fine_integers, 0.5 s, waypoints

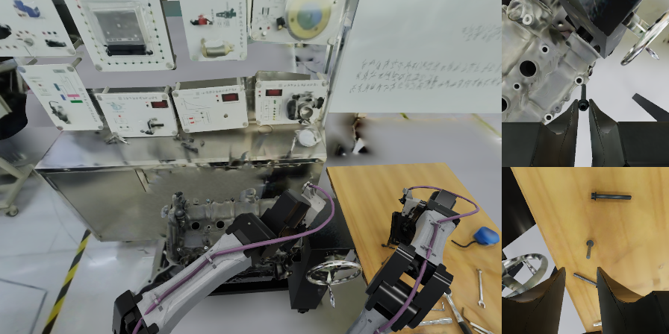R 315 -515 118, 38 -5 -92, -32 -94 -8, 31. L 294 -156 257, 51 -49 -71, -76 -64 -11, 10. Camera -50 -34 888, 70 -4 -72, -7 -100 -1
31467,-51509,11822,-30207,5234,-6178,3120,29438,-15573,25696,24268,-12056,10751,992

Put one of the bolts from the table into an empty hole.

30171,-51679,8978,-30937,4554,-5638,3208,30495,-15390,23764,25342,-11472,10405,0
